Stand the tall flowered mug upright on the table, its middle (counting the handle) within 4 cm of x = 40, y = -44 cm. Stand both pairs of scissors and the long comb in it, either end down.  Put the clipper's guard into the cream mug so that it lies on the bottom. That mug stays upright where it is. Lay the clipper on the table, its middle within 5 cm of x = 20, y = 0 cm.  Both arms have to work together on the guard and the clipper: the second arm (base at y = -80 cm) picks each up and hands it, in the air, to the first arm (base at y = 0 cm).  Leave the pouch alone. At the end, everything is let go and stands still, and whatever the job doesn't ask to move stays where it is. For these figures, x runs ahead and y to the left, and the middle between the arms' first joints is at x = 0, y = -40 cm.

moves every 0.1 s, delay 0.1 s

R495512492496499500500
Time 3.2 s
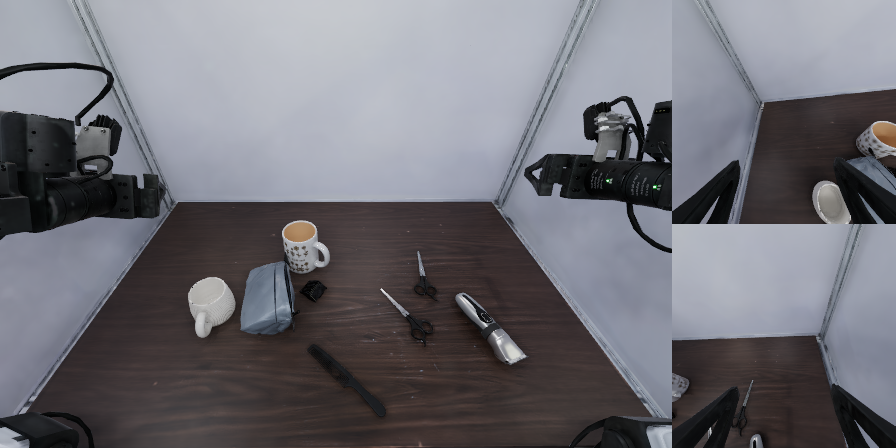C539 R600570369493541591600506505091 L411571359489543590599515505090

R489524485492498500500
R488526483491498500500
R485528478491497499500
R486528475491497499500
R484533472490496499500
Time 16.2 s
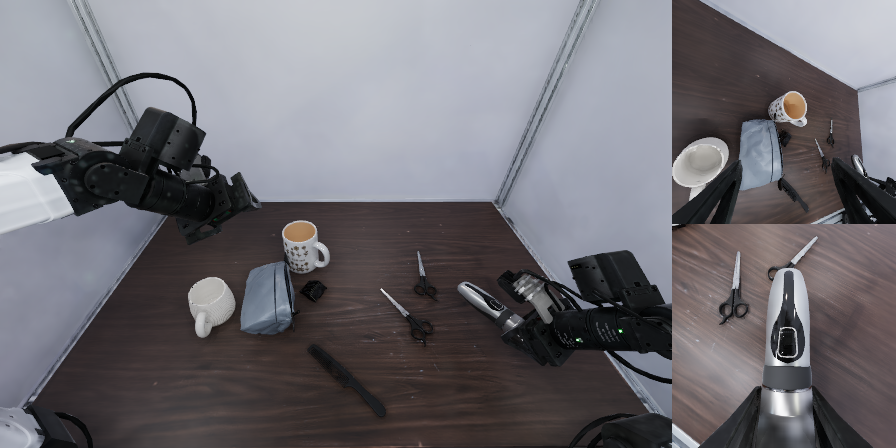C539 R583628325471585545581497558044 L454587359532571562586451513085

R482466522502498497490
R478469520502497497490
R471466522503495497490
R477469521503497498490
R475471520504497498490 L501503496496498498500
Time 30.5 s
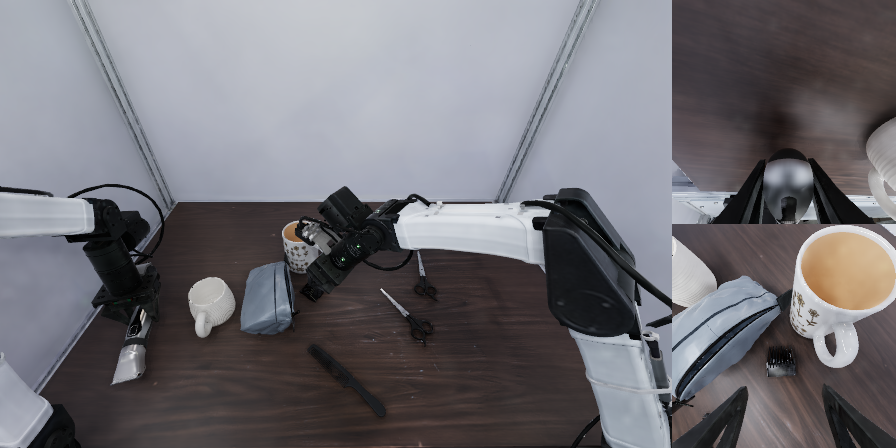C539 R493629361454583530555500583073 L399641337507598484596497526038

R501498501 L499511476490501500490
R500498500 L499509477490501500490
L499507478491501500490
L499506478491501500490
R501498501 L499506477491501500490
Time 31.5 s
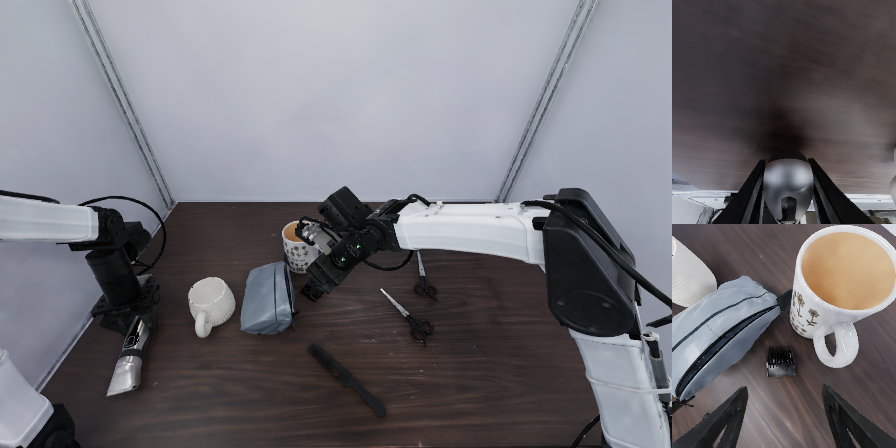C539 R493629361454583530555500583073 L398644332507597477597499526038

L501499496
hold
hold
hold
hold
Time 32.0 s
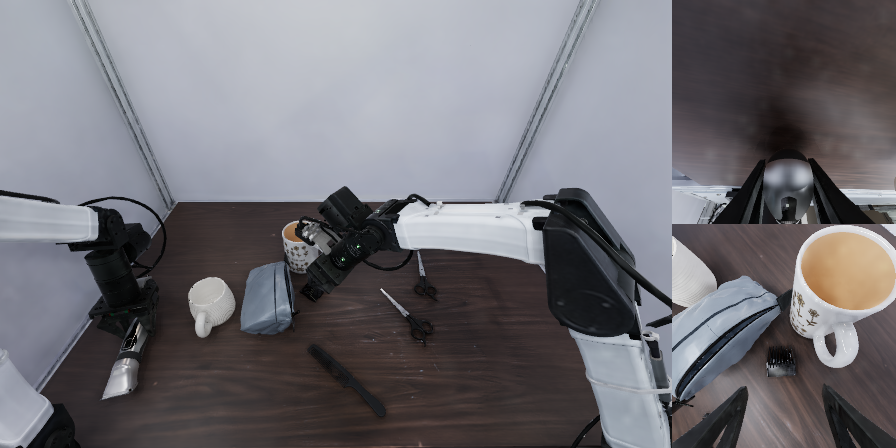C539 R493629361454583530555500583073 L398644331508596474597499525038

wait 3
R492511502501498501500 L500500501501499500530
R485523505502496502500 L500500501501500500530
R482535507501496502500 L500500501501500501528
R481548507500495501500 L500501502
R487551504499496499500 L500489497498500500500
R490543502500496500500 L501478492496499500500
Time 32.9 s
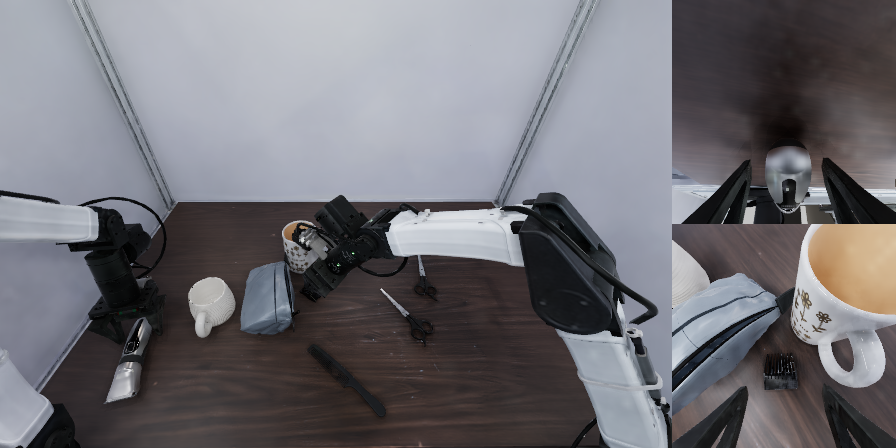C539 R490636363453583530554500584073 L398644330508596473597499525067

R494531500500497501500 L500466493496500500500
R496526498 L500459500
R498528497499497499500 L499458505
R499528496498498498500 L499463504
R500526496498498498500 L499470504503499501500
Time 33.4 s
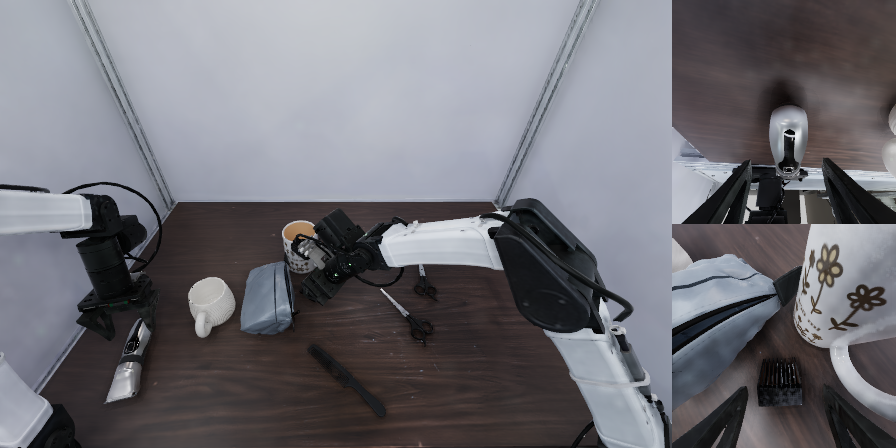C539 R489642364452582531554500584073 L399635328508594468597500525067

R500522496498498498500 L499476507504499501500
R500520496499498498500 L499479510505500501500
R499519496499498498500 L499480511506500501500
R499519496499498498500 L499481512507500501500
R500519496498498498500 L499481512507500501500
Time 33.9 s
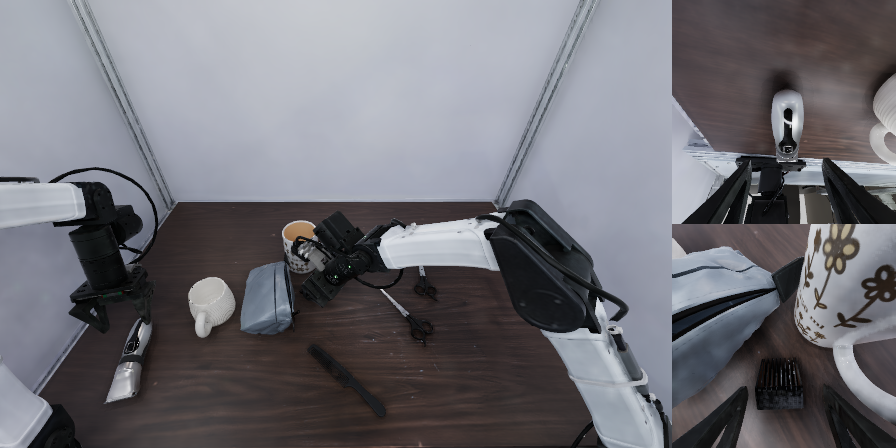C539 R489644364452582530554500584073 L398630329508594468597500525067

R500518496498498498500 L499481513508500501500
R500513496 L499483512507500501500
R499505497 L499485510507499501500
R500505497 L499487508506499501500
R501505497499499499460 L499489508506500501500
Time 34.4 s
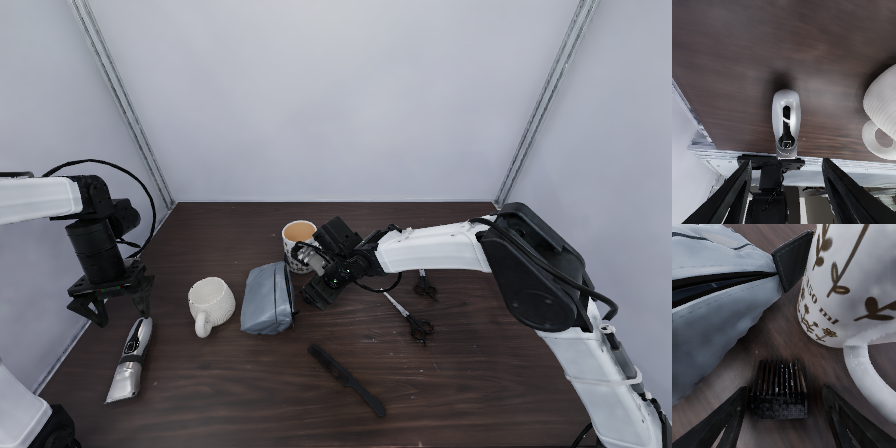C539 R489647364452583529553500585073 L398627330508595470597500525067

R501505497499499499460 L499489509506500501500
R502505497499500498460 L499489509506500501500
R504505498499500498460 L499491508505500501500
R504504498499501498460 L499494505503500501500
R504504498499501498460 L500498502
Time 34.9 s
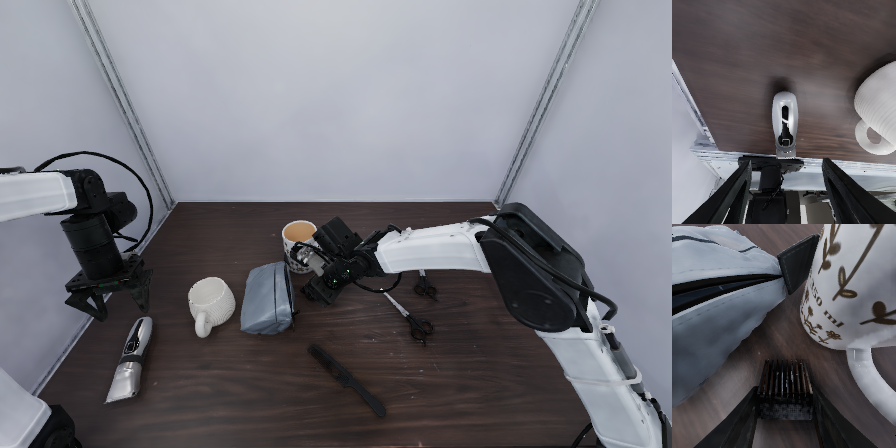C539 R488647363451582529552500586048 L398625332508596474597499525067

R503504498
R503504498
R503504498
R503504498
R503504498
R503504497
R503504497
R503504497
R503491497 L513500508502502494500
R503478497 L526499515504504489500
R503474497 L529499517505505488500
R504460495502501500490 L537498519505507485500
R504446493506501502490 L541497521505508484500
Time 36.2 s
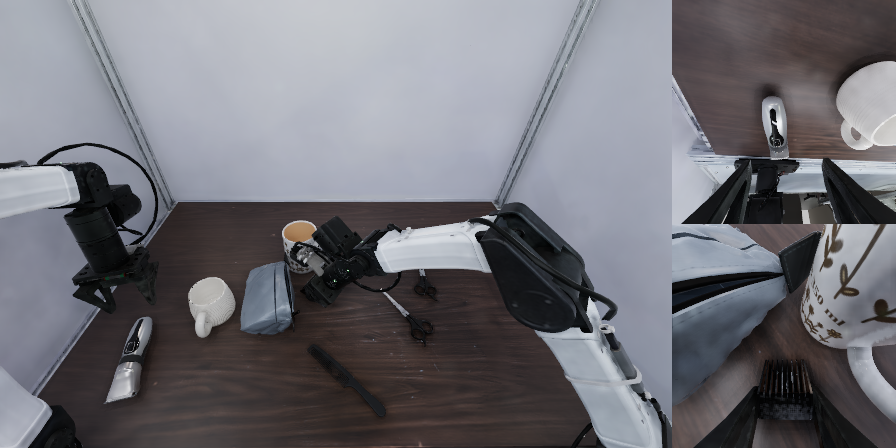C539 R489647363452583528551501586048 L402623335511597477597494523067

R504432493510501504490 L545494525506510482500
R500433498511501506490 L537496520505509485500
R497425500515502511490 L537496517505509485494
R498426499518502513490 L539496517505509485494
R499424494520502515490 L545493520506511483500
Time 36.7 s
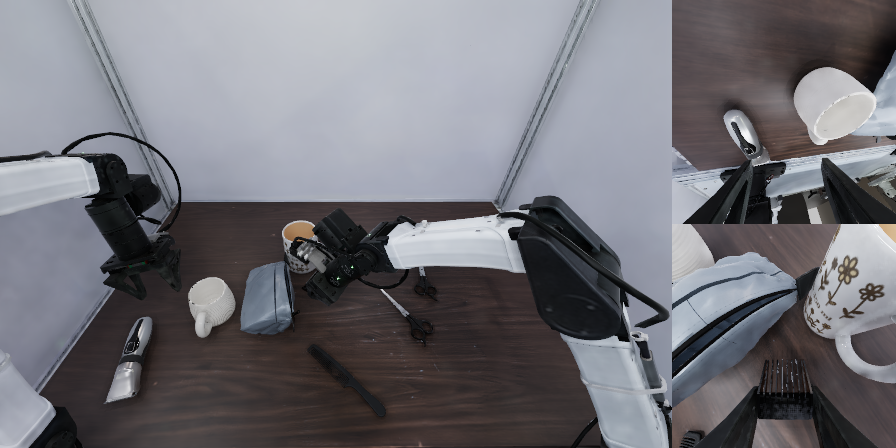C539 R491637357453583531551496586048 L414620341522596481597481514063

R493429501518502515490 L536496516505509486500
R488434509516502515490 L525499511504506488500
R496437505517502516490 L528498511504507488500
R507440494519503517490 L538495514505509485500
R513434484522502519490 L547492517506511483500
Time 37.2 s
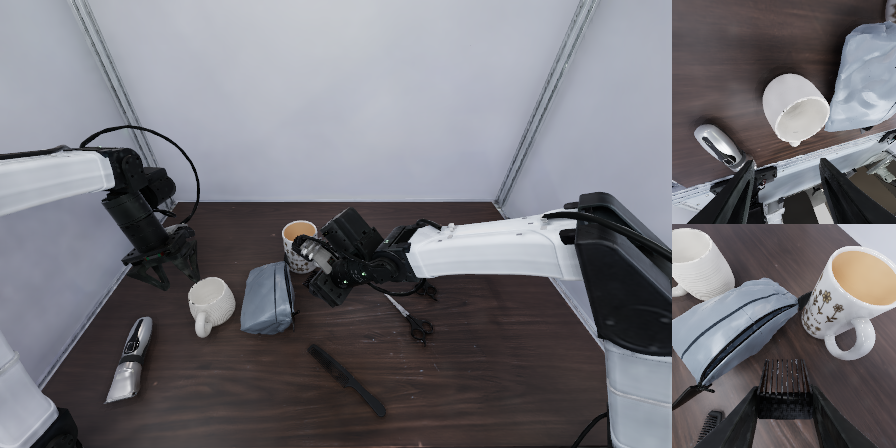C539 R494629352449577540551490585048 L423618345530594483595470506061

R511425483525502523490 L552491515506513481495
R500427496522502522490 L538494511505510485495
R505433497521503522490 L538494511505509484500
R509439495521504522490 L540494511505510484500
R511447493518504519490 L537494511505509485500
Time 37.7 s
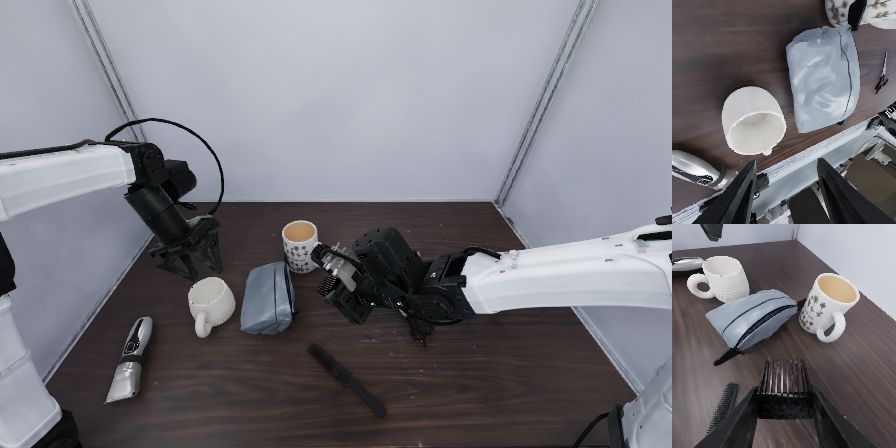C539 R501621342441564550552482583048 L436615348540590483591458496057

R512450489517503518490 L542493509505511484500
R512451489516502518490 L545492507505511482500
R521461484514502516490 L550490508505512481500
R513461491512501514490 L555489506506514479500
R502457502510502514490 L557488504506514478500
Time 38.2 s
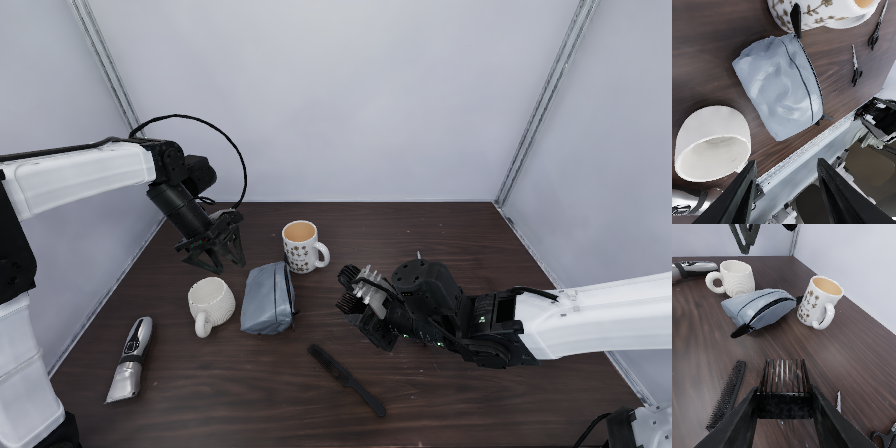C539 R511621332438555555553477582048 L449613350550585481584447485057

R493456509509502513490 L553488502505513479500
R493461509508502512490 L553487501505513478493
R494463509507502511490 L555486499505514477494
R494463509507502511490 L551487498504514478500
R495466508506502510490 L552486495504514478500
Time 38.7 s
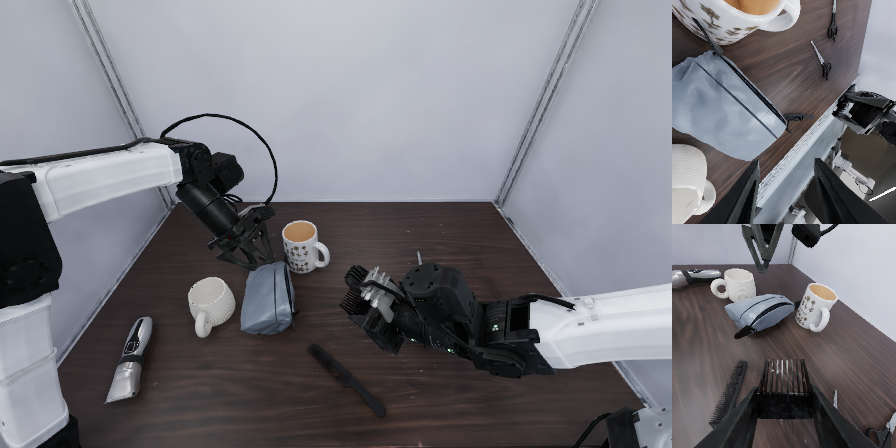C539 R512618332435550557554477581048 L465610350561576476571435472051

R496474507505502508490 L553484493504515477500
R497483505503501505490 L548485493503514478500
R497492504 L547484491503514478495
R498496502 L543486490502513479495
R498497501 L539486489502512480500
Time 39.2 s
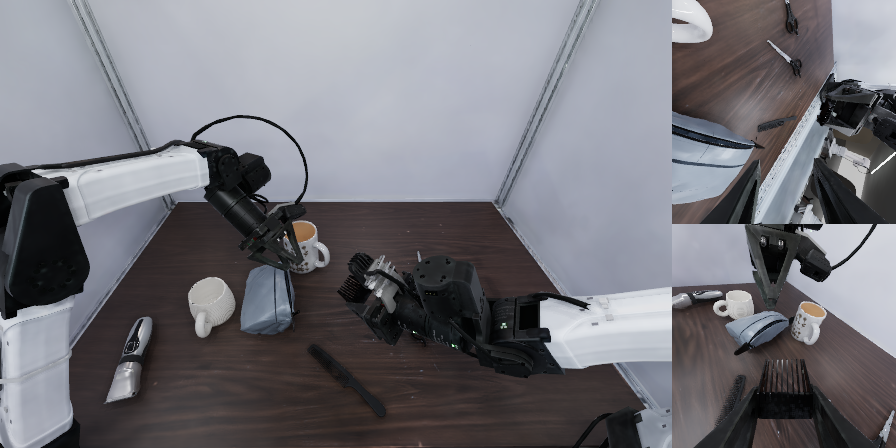C539 R511611333432543560556477579048 L480606346568566468555425463048

R498499500 L535487490502511481500
L526489495502508484500
L523490496502507486500
R500502499 L521491496502506487500
R500502499 L521492495502507488500
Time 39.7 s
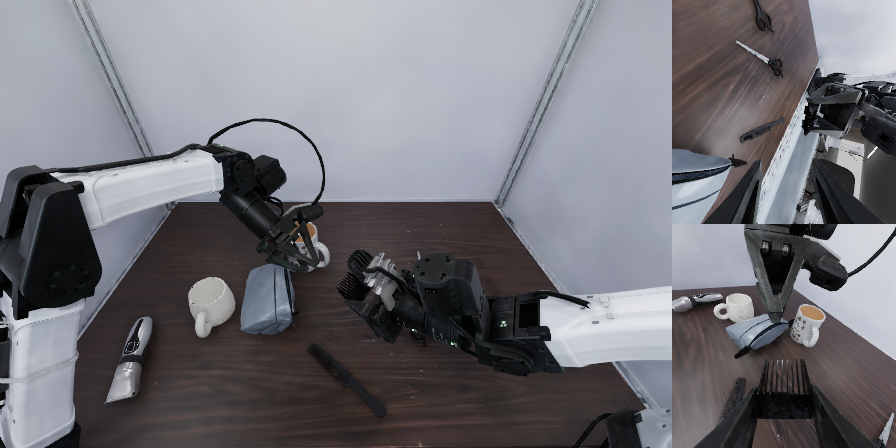C539 R510610333432542560557477579048 L488604343572559463544420459046

R500502499 L521492494502507488500
R500502500 L520493495502507489500
R500503500 L518493496501506489500
R500502500 L518493496501506489500
R500503499 L516494496501506489500
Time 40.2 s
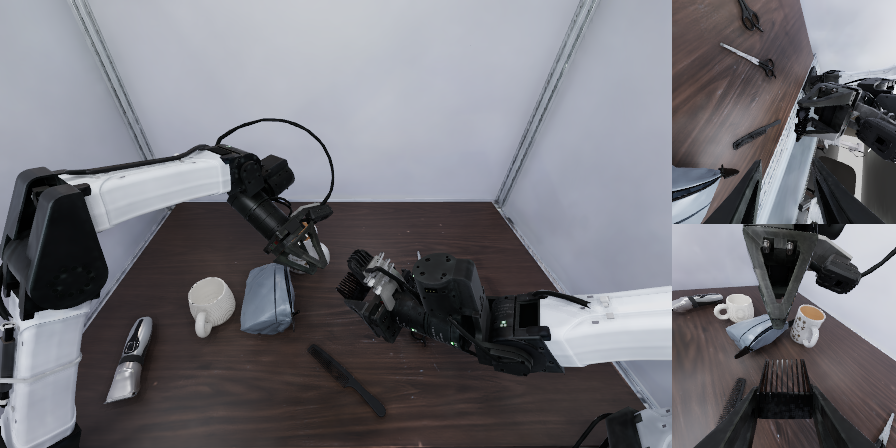C539 R510610333432541560557477579048 L492603341572557460540419457046

R500502499 L514494497501505490500
R500503499 L512495498501505490500
R500503499 L511495500501504491500
R500503499 L510495500501504491500
R500502499 L510495499501504491500
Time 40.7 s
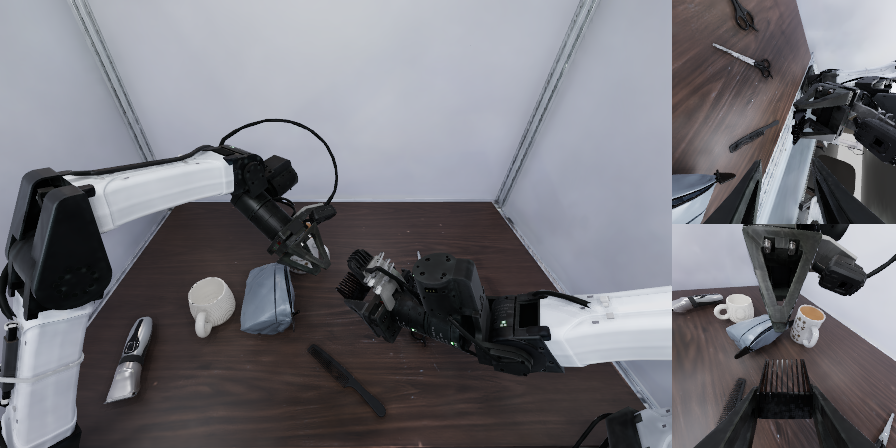C539 R510610333432541560557477579048 L493603341572555459538418456046

R500502500 L509496499501503492500
R501502500 L507496499501502494500
R501502500 L504497499501501496500
R500502500
hold
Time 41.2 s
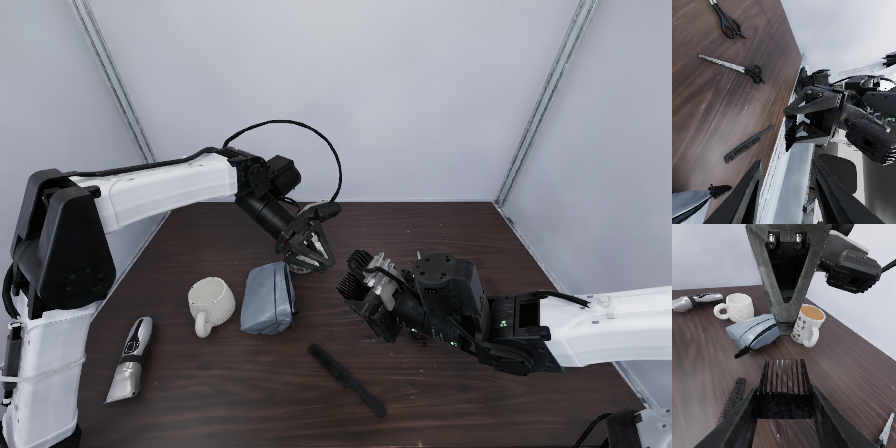C539 R510610333432542560557477579048 L496601341575550458530416454046

L498503499
L497503498
L497503498
L498502499
hold
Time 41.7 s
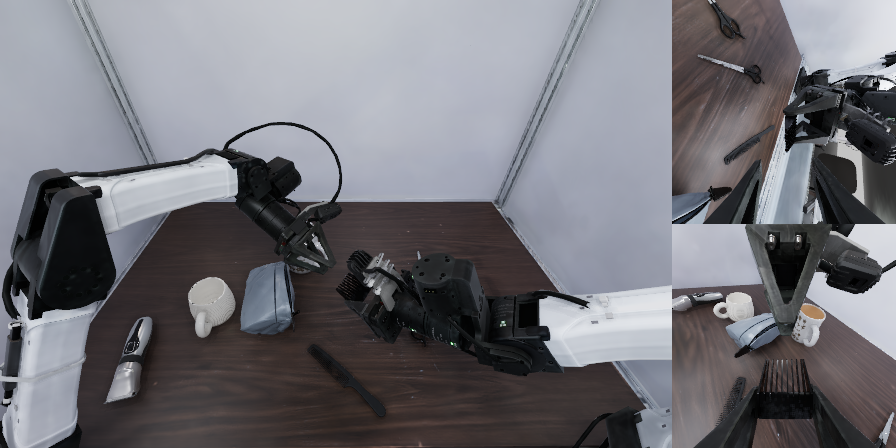C539 R510610333432542560556477579048 L496602340575550457529416454046

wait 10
L509503499501499500500
L518507499502498499500
L518507499502498499500
L520508496
L518505497503499499500
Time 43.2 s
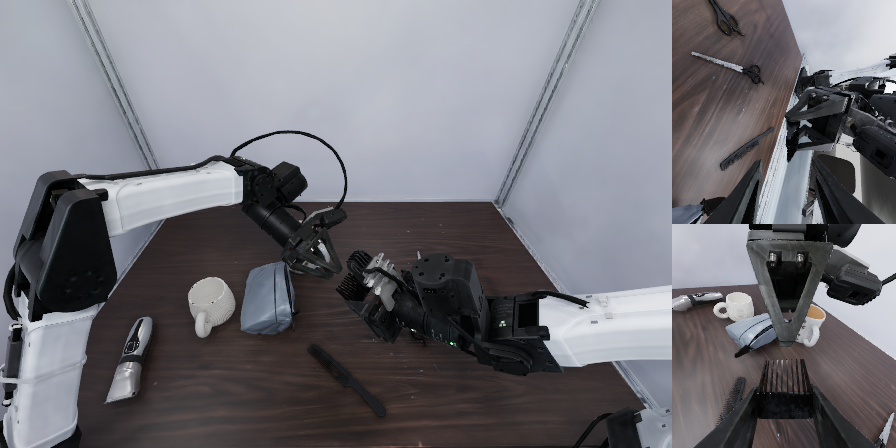C539 R510610333432542560556477579048 L500605339575550457530416455046

L516506496503498499500
L515505496503499499500
L510502498503499499500
L508499500503499499500
L506500499
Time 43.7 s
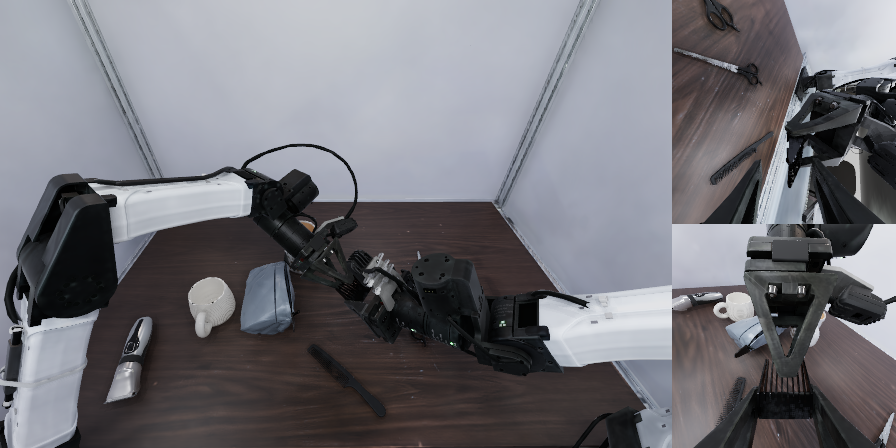C539 R510610333432542560556477579048 L504608336575550457530416456046

L506502497
L506503495502500500500
L507500494
L506498497503501499500
L504498499
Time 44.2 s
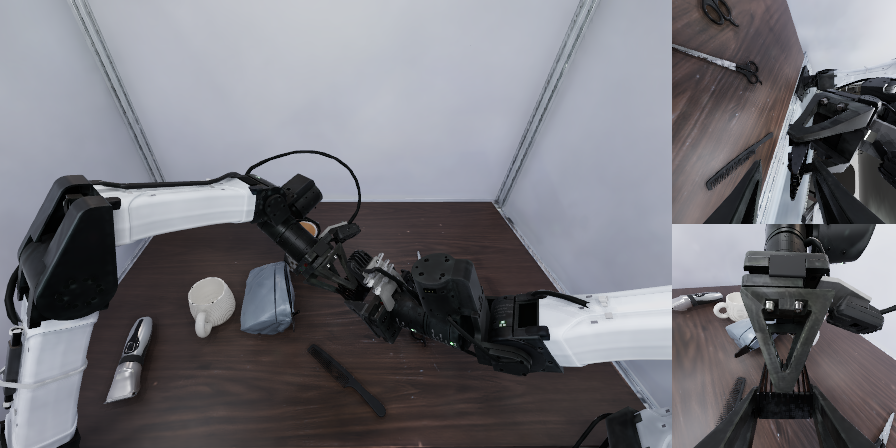C539 R510610333432542560556477579048 L506610334575550456531415456046

L503496501503500499500
L503496501
L503496501
L502496501
L502496501
L501496501502500500460
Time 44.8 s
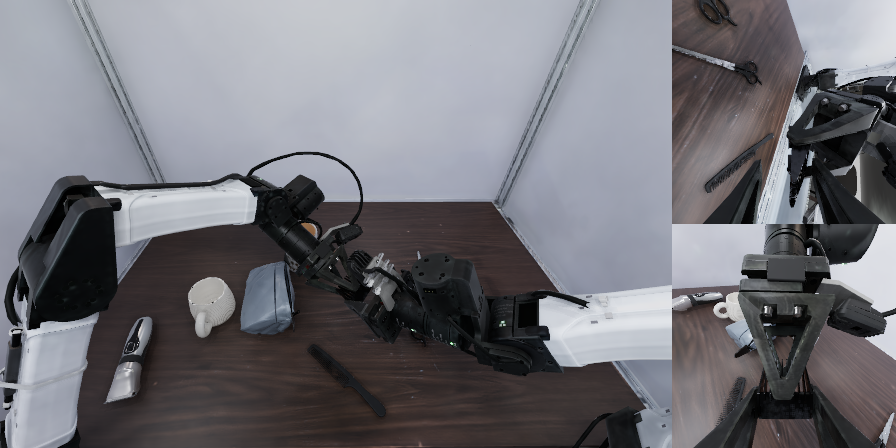C539 R510610333432542560556477579048 L506610334575550456530416455046

L500497501501500500460
L500498501501500500470
R500496500 L499502503500499501486
R500496500 L499502503500499501486
R500496500 L500502503500499501486
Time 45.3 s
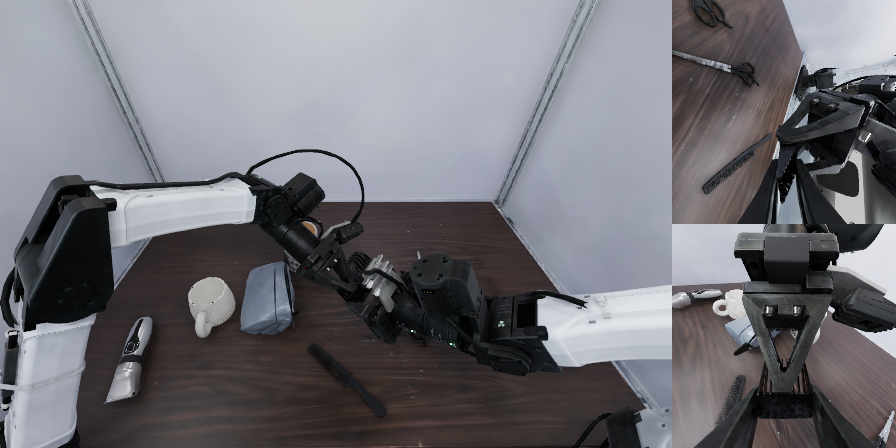C539 R510611333433543560556477579048 L507609334575550457529416454015

R500496500 L500502502
R500496500 L500502502
R500496500 L500502502
R500497500 L500502502
R500497500 L500502501
R500497500 L500502501
R500497500
R500497500
R500497500
R500497500
R500497500
R500497500
R500497500
R500498500
R500498500
R500498500
R500498500
R500498500
R500498500
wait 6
R499498500500500500518
R499499500500500500518
R499499500500500500517
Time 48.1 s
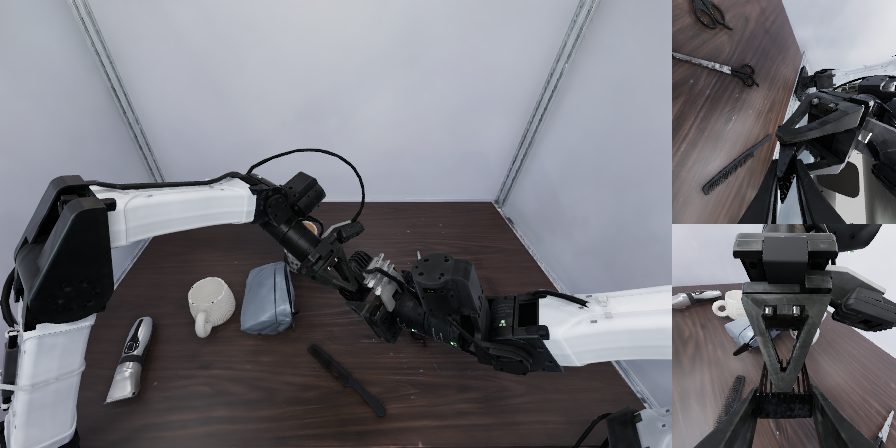C539 R510610334432542561557477579056 L507609334575551458530417454015

R501507500 L500499498
R502518499497501494500 L500497497499502497490
R502519499497501493500 L500497497499502497490
R502519499497500493500 L500497497499502497490
R509517494496501493500 L500497497499502497490
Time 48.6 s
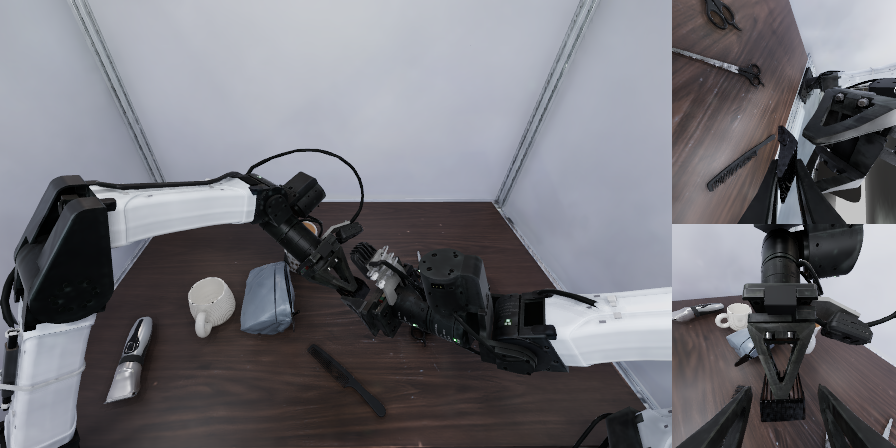C539 R510607334431537561558478579064 L507610335574553459533418454015

R516511488497501493500 L500497497499502497490
R521502483498501495500 L494499502507504497490
R524496479498501497500 L487501507516505497490
R515497488496499497500 L479501513523505497490
R505503499494497496500 L472499516528505498490
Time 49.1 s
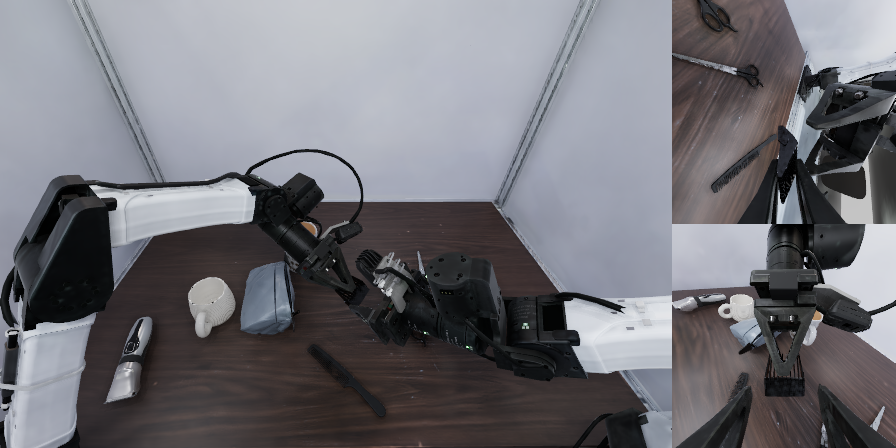C539 R513606330432541560556477580064 L505611335574552458529419450015

R496506509492496495500 L468491518533505499490
R489499514492496497500 L467486519536505499490
R485496521493496498500 L466487518536506500490
R482500524493495498500 L465491518535506502490
R482509530491494498500 L469495517532506503490
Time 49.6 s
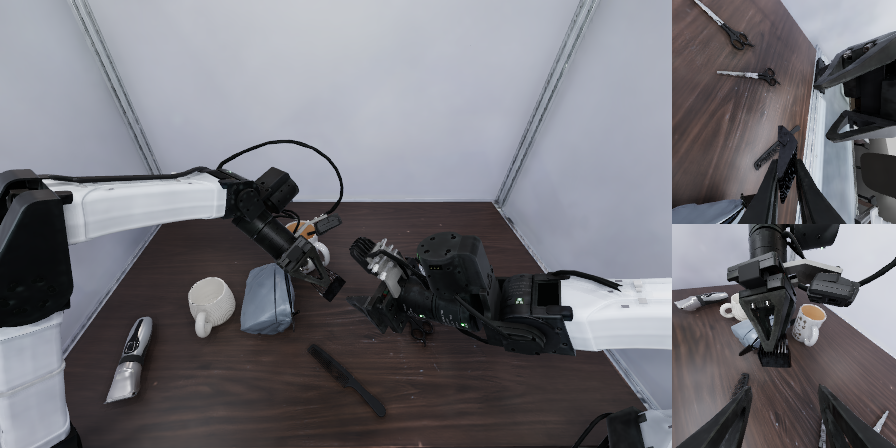C539 R511605334432548555553480583064 L494610339574561471523437426015

R482514534490493497500 L472497516529506504490
R482514535489493498500 L475496514527505505490
R486509523492493499500 L482495511521504504490
R488508523493494500500 L481495511520503504490
R491510525493494500500 L479494511520504504490
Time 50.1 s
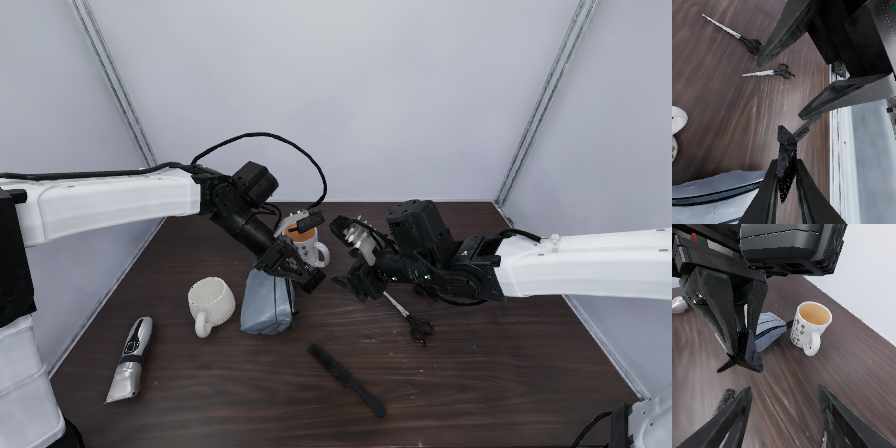C539 R504610348431555547549488586064 L485611343571568482518458411015

R490512536492495500500 L475495511521504505490
R494511531493497500500 L479493511519503504490
R497512529493497501500 L479493510519503505490
R498513528493497501500 L478495510520504506490
R498513536493497502500 L474496510521504507490
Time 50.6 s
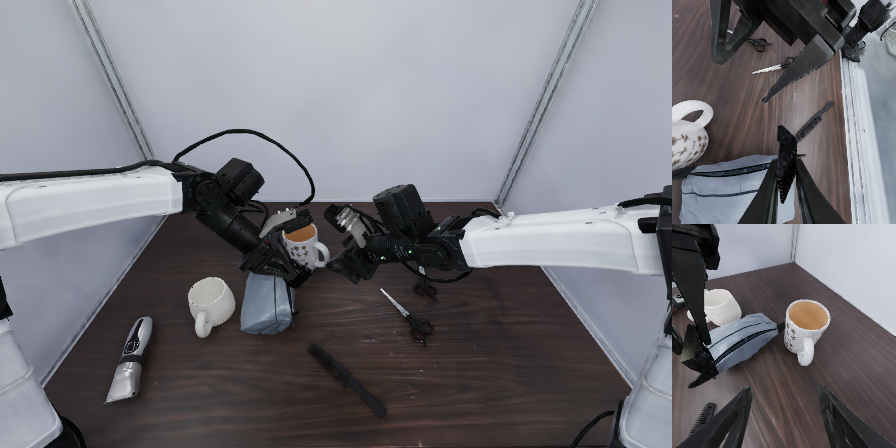C539 R501614361430558541547494588064 L478610344568573489513473405014

R500511529495498501500 L479495510518503506490
R502511525496499501500 L474495511521504507490
R502509522496499501500 L469495511524506509490
R500504517 L461498510527507512490
R502503512 L457496512529509513490
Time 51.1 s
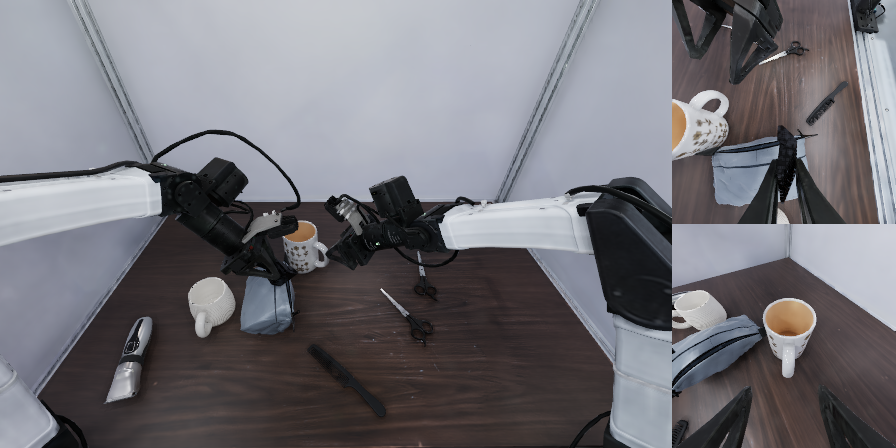C539 R501618373430559539548499588064 L469611345563578498508491401014

R503502503 L457496511529510514490
L456498511529510516490
L456500509527511517490
L455500509527511519490
L455499508526512520490
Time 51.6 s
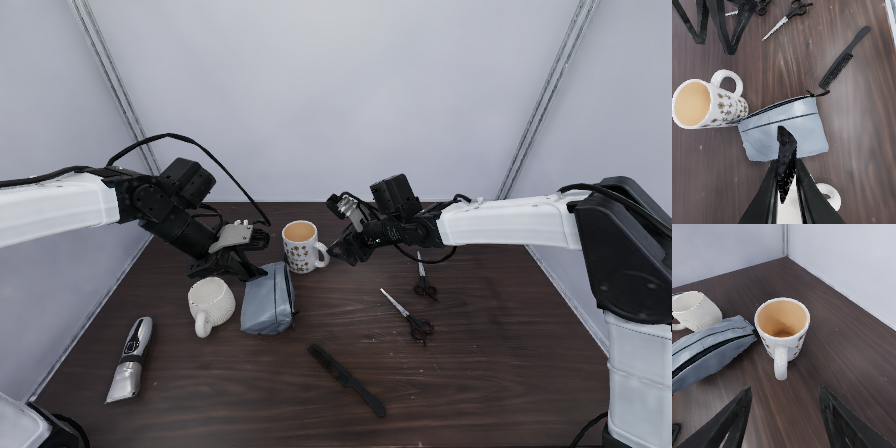C539 R501619375429560538548500588064 L455611346553584513494519402014

L454500507525512521490
L454500505524512522490
L455501504522511522490
L465500505518508518490
L469499506515507516490
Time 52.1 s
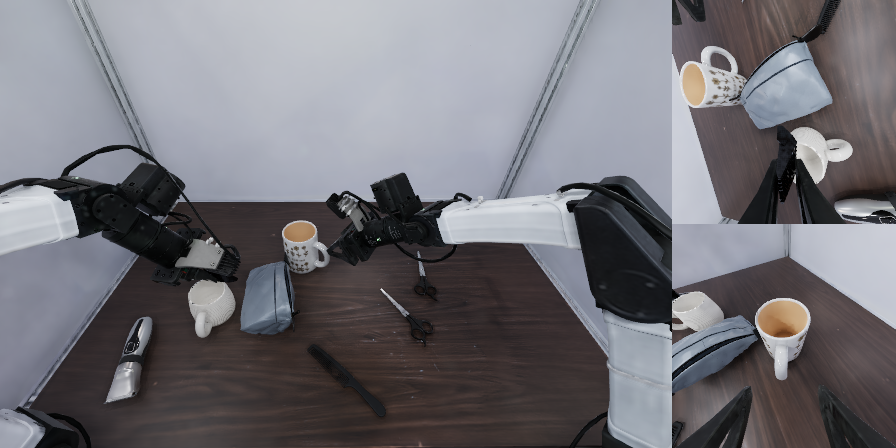C539 R502619375429560537547501588064 L440612345539588526474538411014

L472499506513506515490
L473499505512505514490
L475498504511504513490
L481497505510502510490
L483497505508501509490
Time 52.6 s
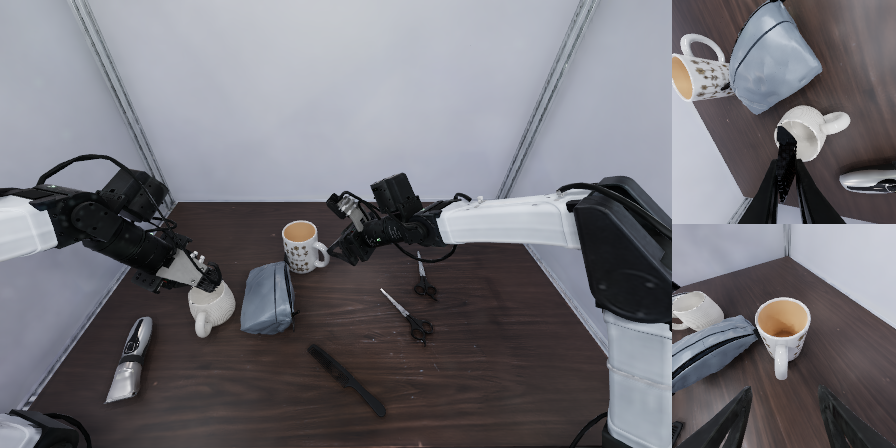C539 R502619375429560537547501588064 L433613344532590531461542418014

L484498504507499508490
L484498504507499508490
L483498503507498507490
L483497503507498507490
L485497504506498506490
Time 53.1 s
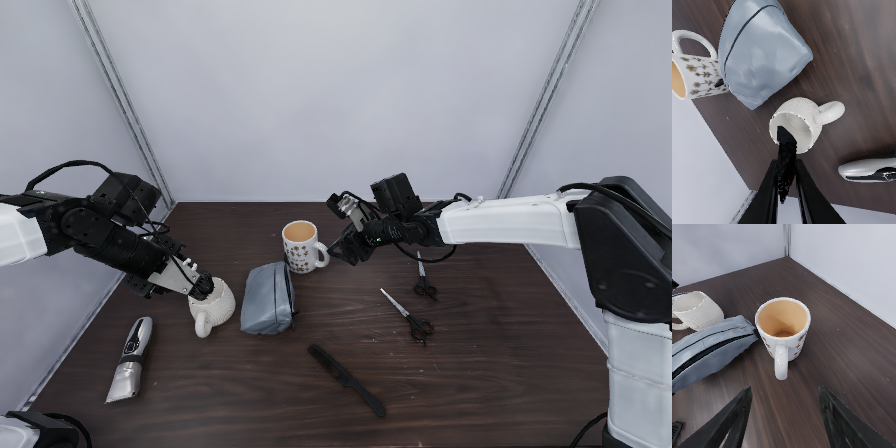C539 R502619375429560537547501588064 L429614343528590534456543421014

L488496506506498506490
L491496506505498505490
L491497506504497505490
L492497506504497504490
L492497506504497504490
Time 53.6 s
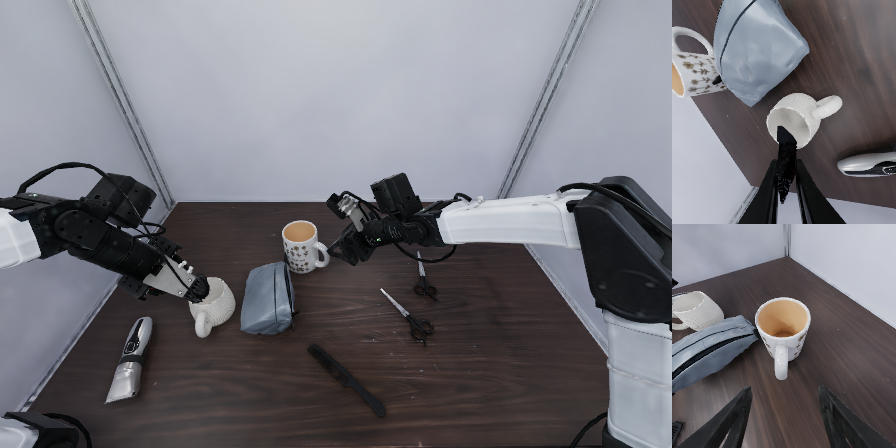C539 R502619375429560537547501588064 L428614342527590535455544422014

L493497505504497503490
L495497504503498502490
L497498503
L499500502
hold
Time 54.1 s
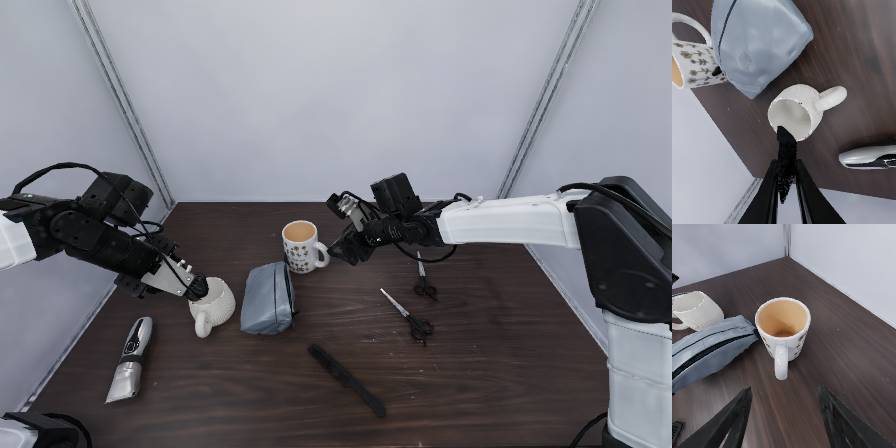C539 R502619375429560537547501588064 L426613344523589539455545423014

hold
hold
hold
R495505499501503500500 L505506503501499499490
R490510498502506501500 L509511506
R484516502501506501500 L511518503
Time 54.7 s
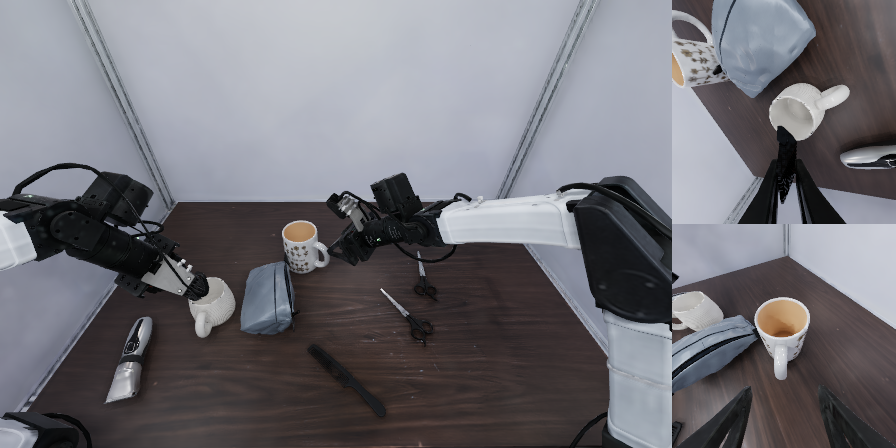C539 R502619376429560538548500588064 L426613344523589540455546423014

R480523504500505501500 L512521500498500500490
R478530506498503500500 L510516498
R477525510 L507509500
R477514511 L508509508501499499490
R478508509501501503500 L511514515503499498490
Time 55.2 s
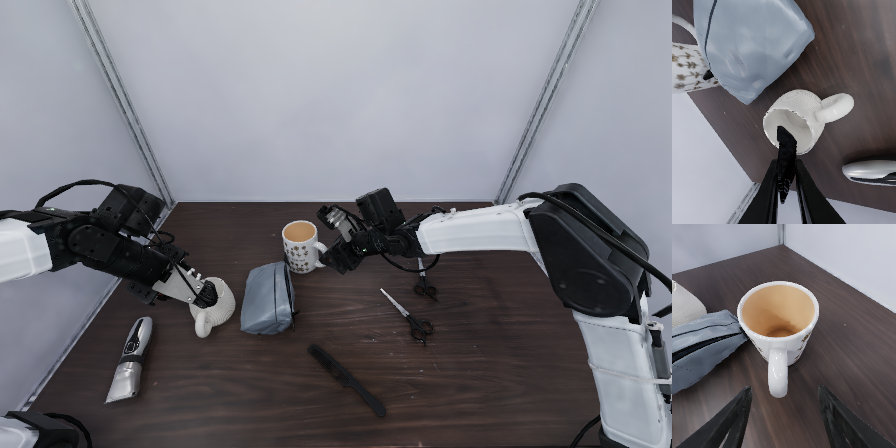C539 R496629379432562540551500586064 L428618345523589539455545423014

R483502504501501503500 L512522517
R488500501 L512526516
R492499499 L512525515
R493497498 L512523514
R493497498500501502460 L511524510500499499490
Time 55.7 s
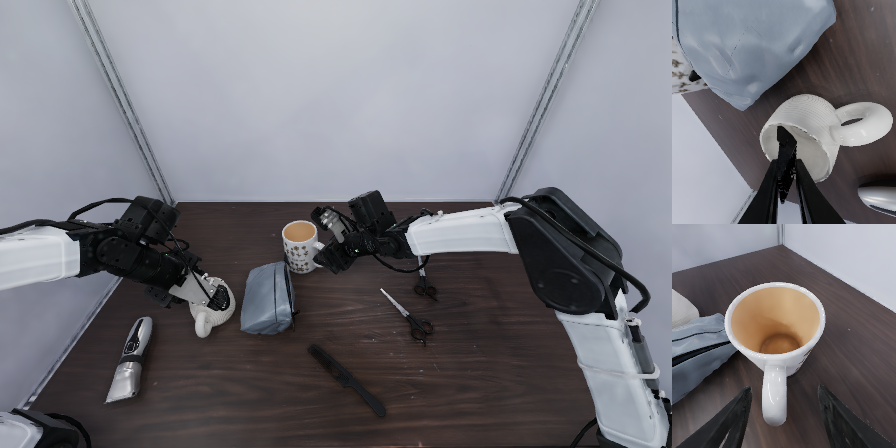C539 R493631381432561541551499586064 L430627349523589540455546424014

R493498498500501502460 L510524507498499500490
R496490496498501500460 L508517505
R500481494496501498474 L506509504
R503468496497501498481 L505503502
R505457496497500498490 L504501501
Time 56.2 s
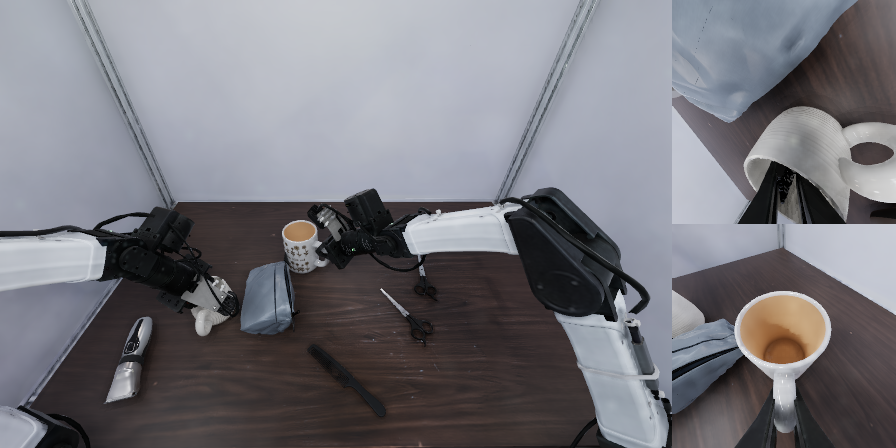C539 R491630380432561541552500586011 L432634351522590538454544423014

R506444497500500501489 L504501501
R507432497503499504489 L504501501
R506430499506499506490 L504501501
R517430495508499508490 L504501501
R525430493511498511490 L503501500
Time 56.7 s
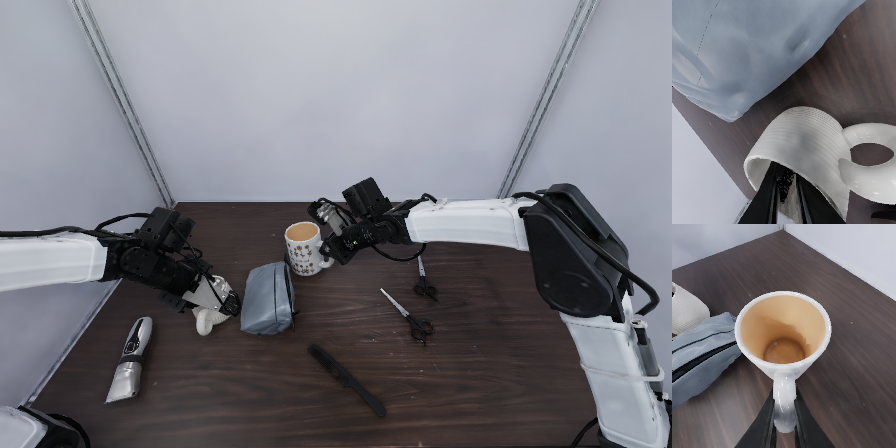C539 R494627377437569536552503585012 L432634351522589539455545423014

R525433493512497512490 L502501500
R532441492512497511490
R533448495512497511490
R531455493512496510490
R533457492511496510490
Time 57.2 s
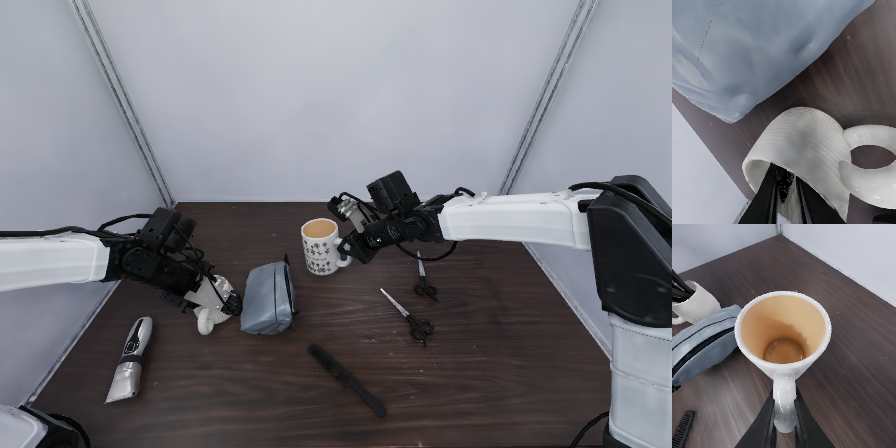C539 R506621372437569536553504585012 L433634351522589539456545422014

R533455493513496510490
R526454494513496511490
R517460499514496511490
R505468504515496512490
R498479505514495511490
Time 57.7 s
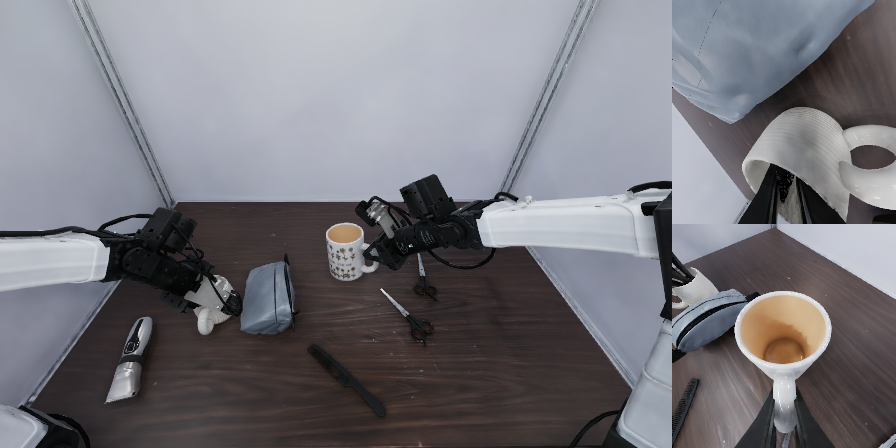C539 R519620368437569537555504584012 L433634351522589539456545422014

R497487505513496510490
R496488506513496509490
R495491508513496510490
R494495509512496509490
R494499509510496508490
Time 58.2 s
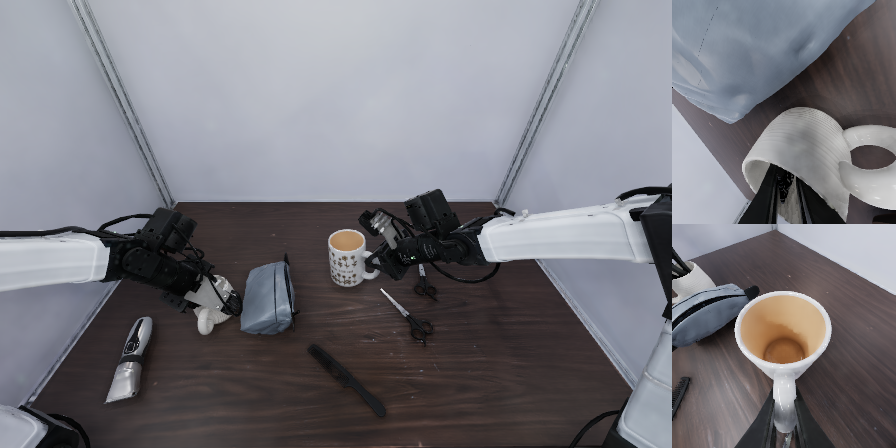C539 R520626366436566539554503584012 L433634351522589539456545422014

R495496508509496507490
R496493507509496507490
R498496504508496506490
R499499503507496505490
R500498503506497504490
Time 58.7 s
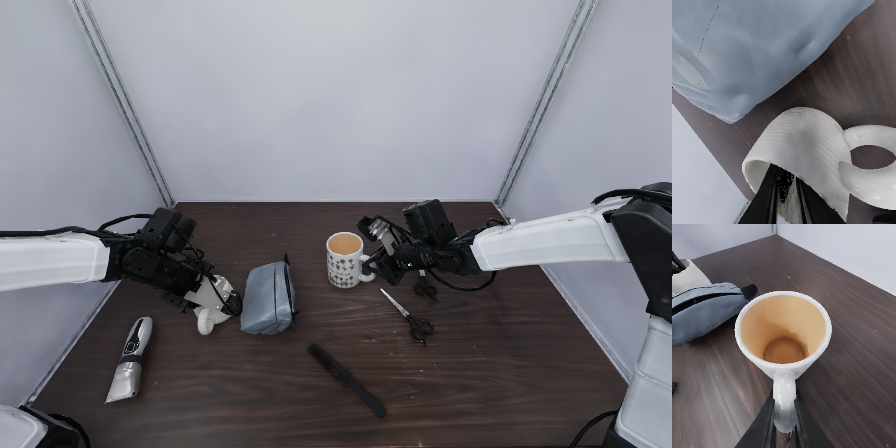C539 R519629368434562541554502584012 L433634351522589539456545422014

R501500501504497503490
R502502500503497502490
R503505498502497502490
R504508497501497502490
R505508497
